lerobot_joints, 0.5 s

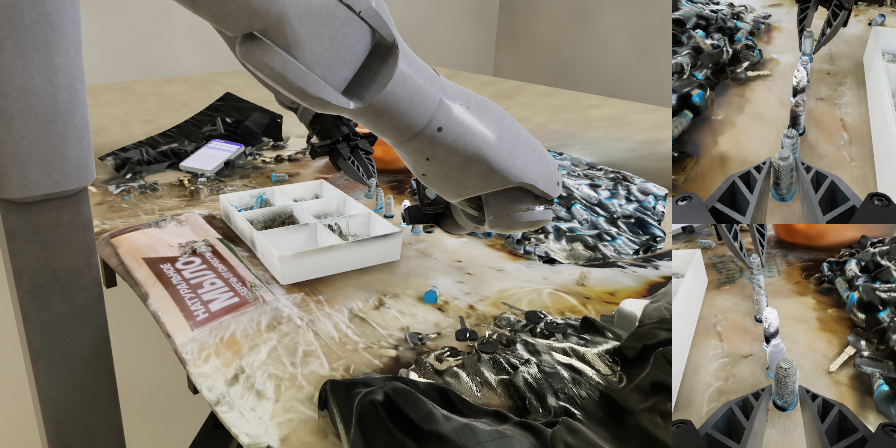R joints -42 -57 11 -32 50 -23 58, 501 -163 30, 27 81 -51, 95 -31 0, 16. L joints 17 -85 77 -30 -122 -31 -53, 516 16 38, 10 -80 -59, -99 -12 0, 15. Camera -125 -849 396, 51 77 -37, 83 -55 0
{"right_j1.pos": -41.7, "right_j2.pos": -56.7, "right_j3.pos": 10.9, "right_j4.pos": -31.6, "right_j5.pos": 50.1, "right_j6.pos": -22.9, "right_j7.pos": 58.4, "right_grip.pos": 20, "left_j1.pos": 17.0, "left_j2.pos": -84.7, "left_j3.pos": 77.4, "left_j4.pos": -29.7, "left_j5.pos": -122.2, "left_j6.pos": -31.4, "left_j7.pos": -53.5, "left_grip.pos": 19}

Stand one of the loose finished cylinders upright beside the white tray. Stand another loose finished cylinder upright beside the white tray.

{"right_j1.pos": -41.9, "right_j2.pos": -59.9, "right_j3.pos": 11.0, "right_j4.pos": -26.1, "right_j5.pos": 50.5, "right_j6.pos": -25.0, "right_j7.pos": 60.0, "right_grip.pos": 18, "left_j1.pos": 25.1, "left_j2.pos": -86.1, "left_j3.pos": 76.1, "left_j4.pos": -16.7, "left_j5.pos": -123.7, "left_j6.pos": -29.0, "left_j7.pos": -58.1, "left_grip.pos": 16}
